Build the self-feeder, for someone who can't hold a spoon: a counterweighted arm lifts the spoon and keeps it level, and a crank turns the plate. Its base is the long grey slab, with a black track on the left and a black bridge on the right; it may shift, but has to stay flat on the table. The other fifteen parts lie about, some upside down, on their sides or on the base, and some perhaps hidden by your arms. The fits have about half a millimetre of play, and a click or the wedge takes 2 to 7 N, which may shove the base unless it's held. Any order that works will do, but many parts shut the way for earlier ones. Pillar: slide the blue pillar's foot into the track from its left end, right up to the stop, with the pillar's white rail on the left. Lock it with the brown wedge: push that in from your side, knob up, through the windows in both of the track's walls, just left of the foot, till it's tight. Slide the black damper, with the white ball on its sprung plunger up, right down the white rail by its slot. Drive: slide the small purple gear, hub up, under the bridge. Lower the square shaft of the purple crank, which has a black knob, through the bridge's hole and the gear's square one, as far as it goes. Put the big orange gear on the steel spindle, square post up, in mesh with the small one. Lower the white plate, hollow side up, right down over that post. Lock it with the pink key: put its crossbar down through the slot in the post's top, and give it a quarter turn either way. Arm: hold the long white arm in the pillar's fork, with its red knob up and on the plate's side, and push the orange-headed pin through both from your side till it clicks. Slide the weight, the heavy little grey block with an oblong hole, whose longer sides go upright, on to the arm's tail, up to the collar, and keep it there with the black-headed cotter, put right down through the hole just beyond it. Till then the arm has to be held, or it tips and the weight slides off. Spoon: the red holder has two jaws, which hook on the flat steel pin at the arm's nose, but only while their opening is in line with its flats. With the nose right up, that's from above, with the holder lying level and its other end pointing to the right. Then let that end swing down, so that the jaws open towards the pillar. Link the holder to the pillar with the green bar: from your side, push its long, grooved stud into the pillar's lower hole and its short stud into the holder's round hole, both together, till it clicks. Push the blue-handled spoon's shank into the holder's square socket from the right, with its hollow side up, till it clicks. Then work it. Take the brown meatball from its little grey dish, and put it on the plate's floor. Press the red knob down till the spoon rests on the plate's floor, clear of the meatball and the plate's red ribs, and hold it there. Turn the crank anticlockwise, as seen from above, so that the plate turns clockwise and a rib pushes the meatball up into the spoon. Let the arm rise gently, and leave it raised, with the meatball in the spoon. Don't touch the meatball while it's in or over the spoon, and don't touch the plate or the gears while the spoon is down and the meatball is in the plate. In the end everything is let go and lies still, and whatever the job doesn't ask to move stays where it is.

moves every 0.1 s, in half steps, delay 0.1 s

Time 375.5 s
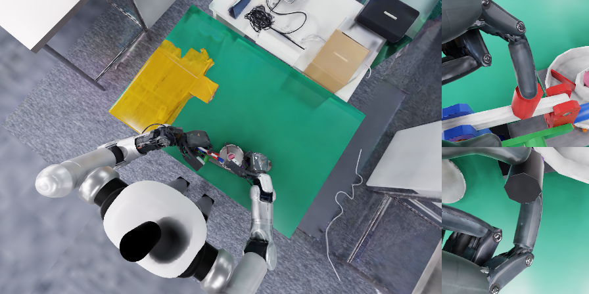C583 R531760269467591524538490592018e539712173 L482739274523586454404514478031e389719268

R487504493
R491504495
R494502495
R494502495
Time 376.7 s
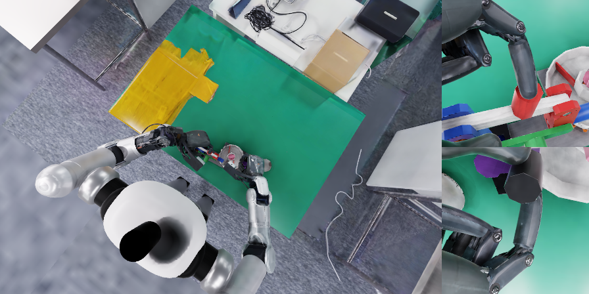C583 R527760267467591524538490592018e538714169 L482739274523586454404514478031e389719268

R495504491
R495502491
R498502494
R499502496
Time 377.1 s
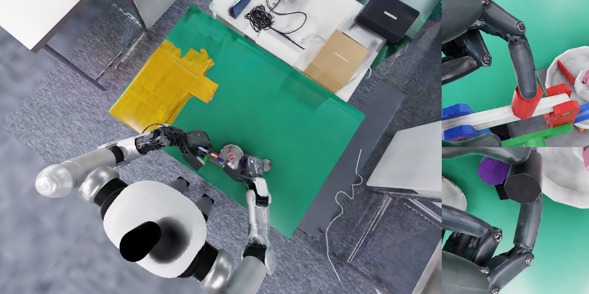C583 R526760265467591524538490592018e538714168 L482739274523586454404514478031e389719268

hold
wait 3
R499502496
R500502493
R500502493
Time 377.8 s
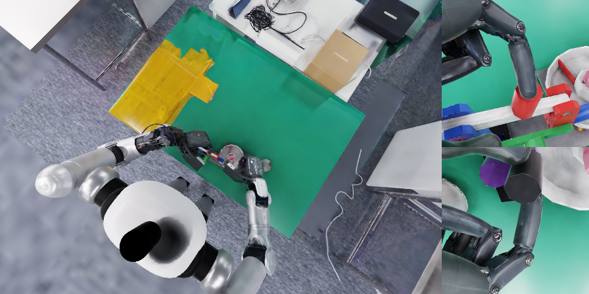C583 R526760264467591524538490592018e538714167 L482739274523586454404514478031e389719268

R500502493
R500500493
R500500490
R500500493
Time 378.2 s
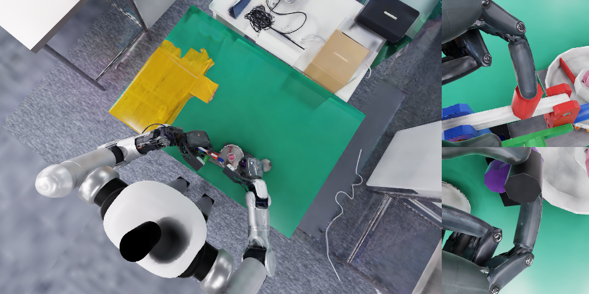C583 R526760263467591524538490592018e538714165 L482739274523586454404514478031e389719268

R501500494
R502500493
R501500492
R501500494
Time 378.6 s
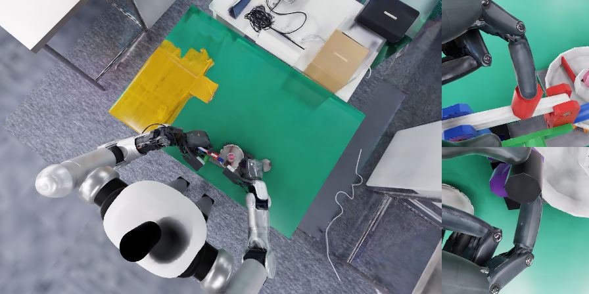C583 R526760262467591524538490592018e538714164 L482739274523586454404514478031e389719268

hold
hold
hold
hold
hold
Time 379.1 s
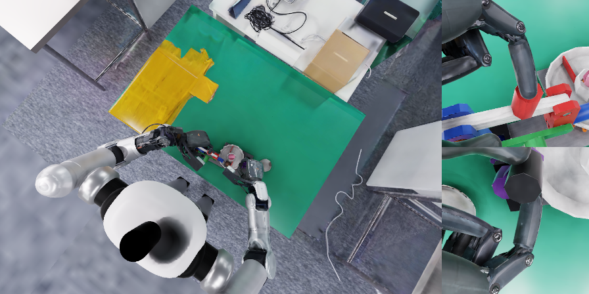C583 R526760261467591524538490592018e538714164 L482739274523586454404514478031e389719268

hold
hold
hold
R500500500500500500527 L501500502
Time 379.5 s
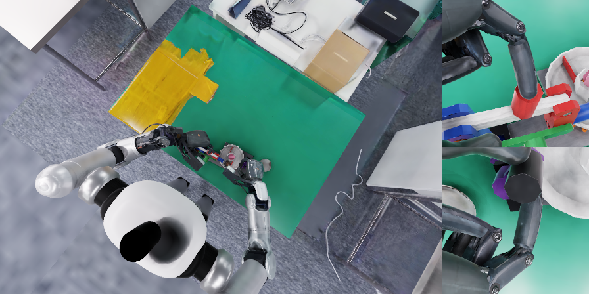C583 R526760261467591524538490592018e538714164 L482739274523586454404514478031e389719268

R500500500500500500527 L503498500
R506490498500500500515 L501496502
R512480496 L498496501
R512480496 L498496501
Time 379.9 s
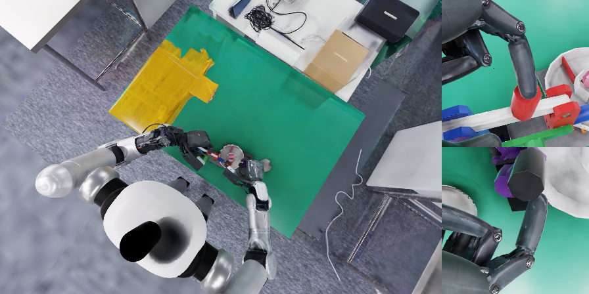C583 R526759261467591523538491592036e539714163 L482739274523586454403514478031e389719268

R512480496 L497496502
R514476495 L497494502
R512480496 L497494502
R512478496 L495494504
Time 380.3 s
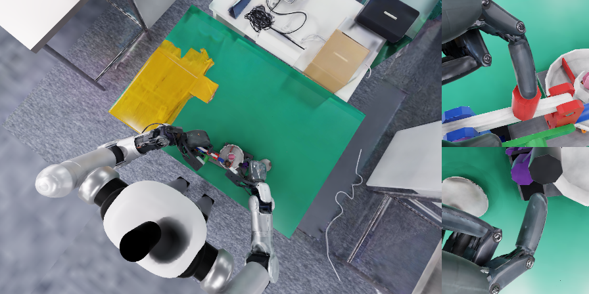C583 R528755259467591523538491592036e541713161 L482738274523586454403514478031e389719269

R512476496 L495492504
R513480497 L495494504
R513478497 L495494504
R514474495 L495494504
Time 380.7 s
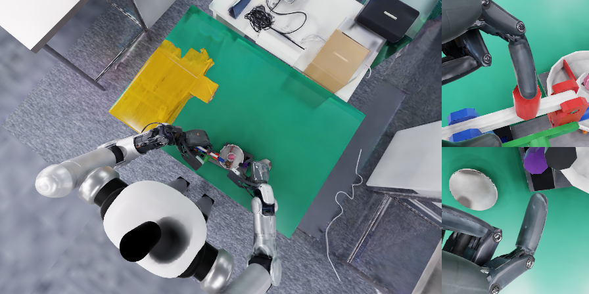C583 R530751258467591523538491592036e543711160 L481737274523586454403514478031e389719269

R513478497 L495494504
R512480496 L494494502
R514476495 L492494503
R513478497 L492496503
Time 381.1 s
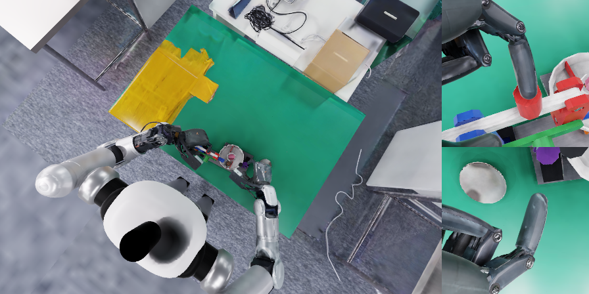C583 R533747257466591523538491592036e544710158 L481735275523586454404515478031e389719269

R507490500 L492496503
R501496502 L492494503
L491492505
L491492505
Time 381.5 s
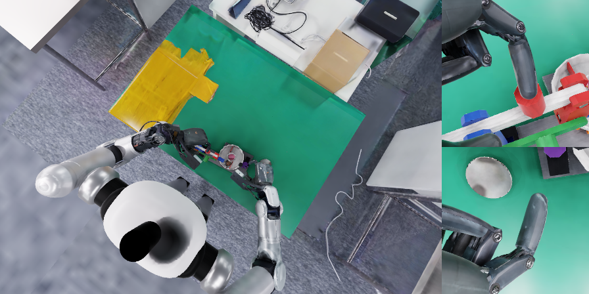C583 R534745257467591523538491592036e545709157 L480734275523586454403515478031e388719269

L489494506
L489494506
L489494506
L489496506
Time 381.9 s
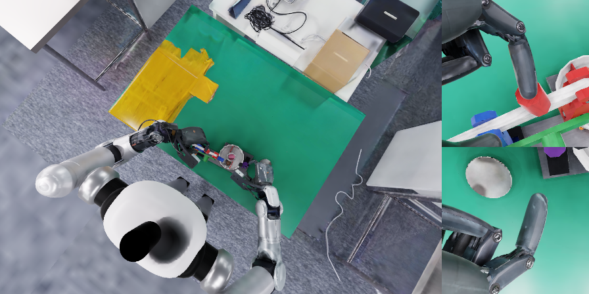C583 R534745257467591523538490592036e545709157 L478732276523586454404515478031e387719270

L489496506
L489496506
L489496506
L488496504
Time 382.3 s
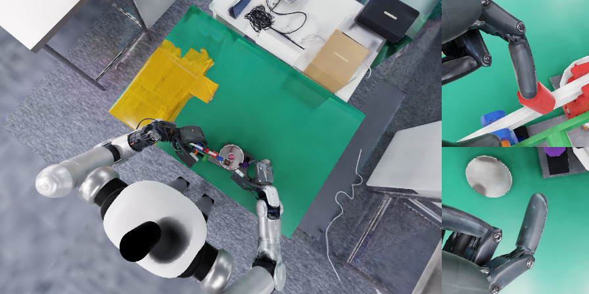C583 R534745257467591523538490592036e546709158 L476731277523586454404515478031e386719270

L488496504
L489496506
L489496506
L491498505
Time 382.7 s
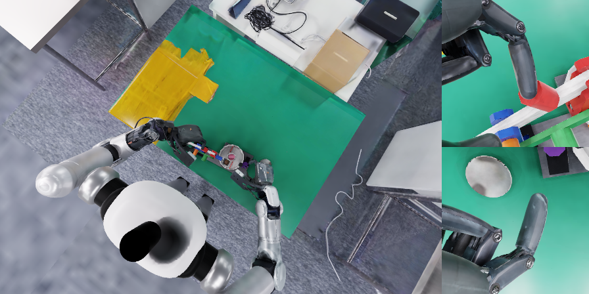C583 R534745257467591523538490592036e545709158 L474730278523586454404515478031e385719270

L491498505
L491498505e486496511
L491498505e487496513
L492500503
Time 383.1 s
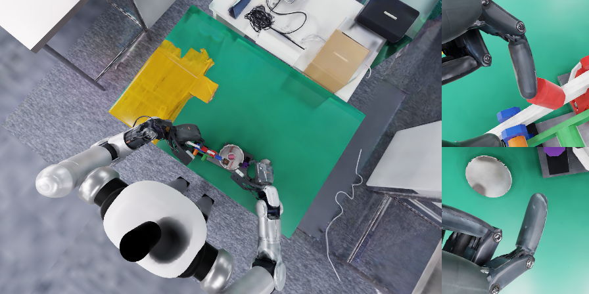C583 R534745257467591523538490592036e545709158 L473730279523585454404514478031e383718271

L492492503
L489488506
L488486507
L488486507
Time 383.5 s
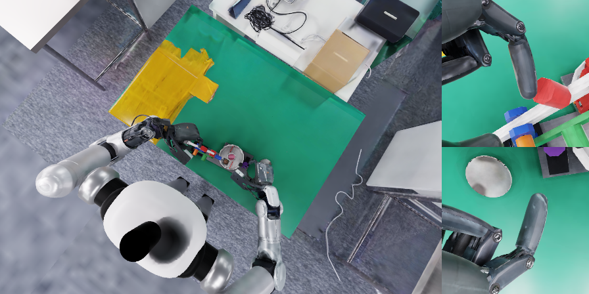C583 R534745257467591523538490592036e545709158 L471728279523586454403514478031e382718272

L485488507
L482492509
L483496508e481492515
L485496509e481492517
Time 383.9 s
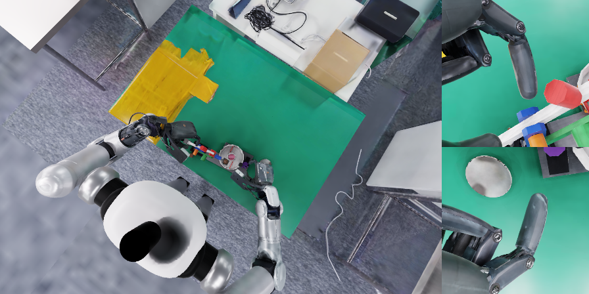C583 R534745257467591523538490592036e545709158 L468726281523585454404514478031e380717273

L486496508
L488494507
L488494507
L488496507
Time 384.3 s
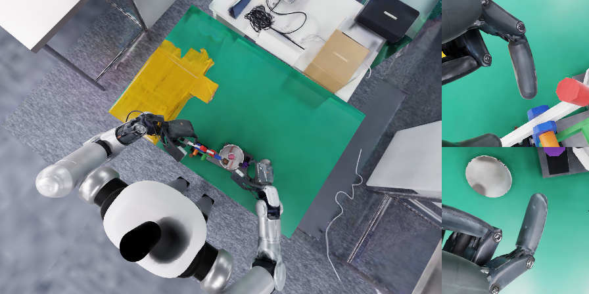C583 R534745257467591523538490592036e545709158 L466725282523586454404514478031e377716275

L489498506
L491498505
L491496502e485492514
L491496502e485492514
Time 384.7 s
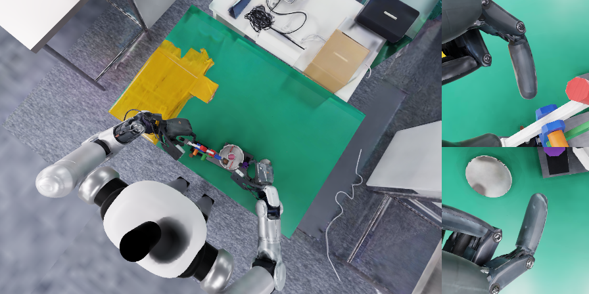C583 R534745257467591523538490592036e545709158 L464724283523585454404514478031e376716276

L491498505
L495498504
L495498504
L492496503
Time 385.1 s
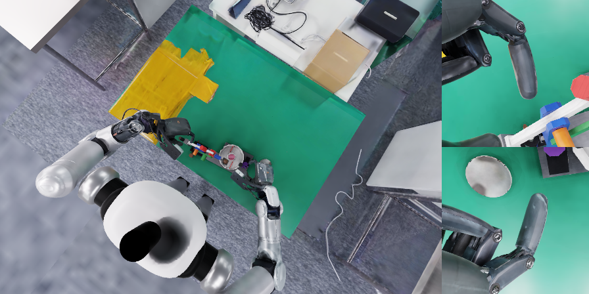C583 R534745257467591523538490592036e545709158 L463724284523586454403514478031e374715277

L491496505
L491498505
L492498503
L492496503
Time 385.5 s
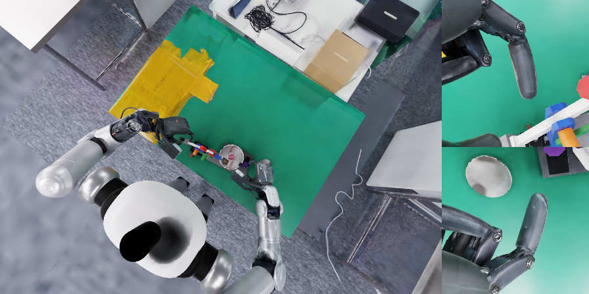C583 R534745257467591523538490592036e545709158 L462723285523586454404514478031e373714278

L491496502e487492510
L494498502e489492509
hold
hold
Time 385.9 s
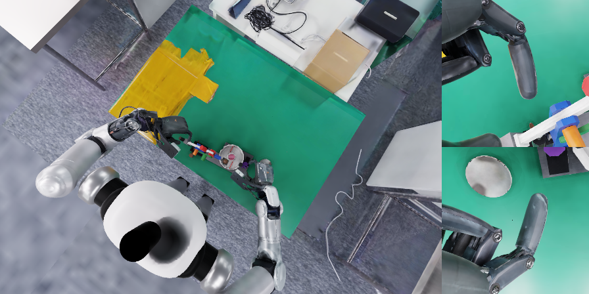C583 R534745257467591523538490592036e545709158 L460723285523586454404514478031e371713279

hold
hold
hold
hold
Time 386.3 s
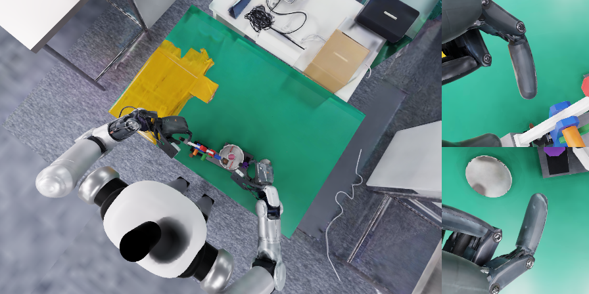C583 R534745257467591523538490592036e545709158 L460723285523586454404514478031e371713279

hold
hold
hold
hold
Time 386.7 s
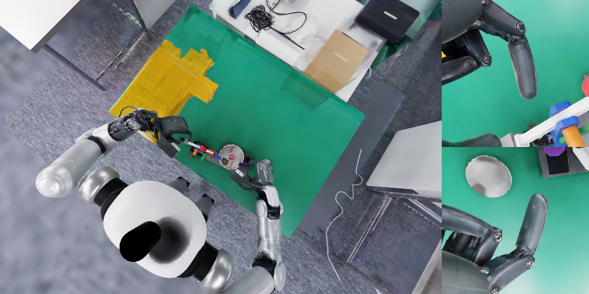C583 R534745257467591523538490592036e545709158 L460723285523586454404514478031e371713279

hold
hold
hold
hold
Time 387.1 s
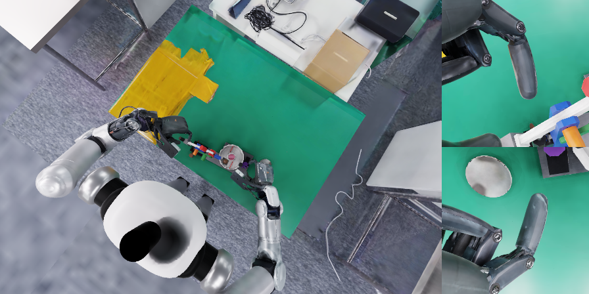C583 R534745257467591523538490592036e545709158 L460723285523586454404514478031e371713279

done
